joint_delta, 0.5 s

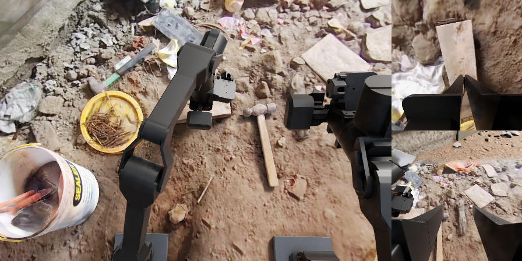R joints 1 69 74 -44 0 0, 349 -205 301, 77 1 -64, 1 -100 0, 44. L joints -22 133 117 -74 -1 72, 419 49 67, -2 1 -100, -100 7 2, 2. Camera 126 4 836, 27 8 -96, 2 -100 -7

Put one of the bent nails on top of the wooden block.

R500500500500500500499 L500497460531502514498
